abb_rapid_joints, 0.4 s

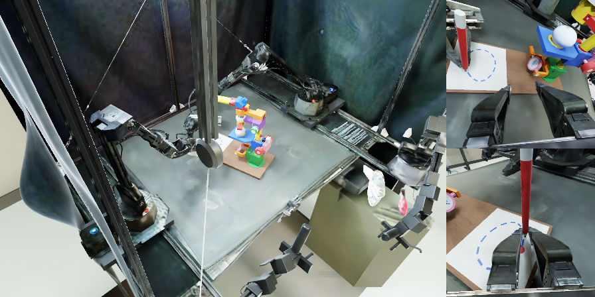R joints -41 51 -8 80 78 -132, 163 44 37, -71 65 -26, 68 74 0, 7. L joints 12 -4 61 17 -32 -38, 44 88 102, 2 -88 -47, -87 -25 42, 38. Camera -682 661 1017, 54 -46 -71, -66 -75 0
T_ROB_R: MoveAbsJ [-41.2,51.0,-8.0,80.3,77.8,-132.0], vmax, fine, tool0;
T_ROB_R: g_MoveTo 7.4;
T_ROB_L: MoveAbsJ [12.4,-3.8,61.4,17.5,-31.9,-38.3], vmax, fine, tool0;
T_ROB_L: g_MoveTo 38.3;

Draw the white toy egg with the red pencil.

T_ROB_R: MoveAbsJ [-40.1,51.1,-8.3,80.3,77.6,-131.0], vmax, fine, tool0;
T_ROB_R: g_MoveTo 0.0;
T_ROB_L: g_MoveTo 38.2;
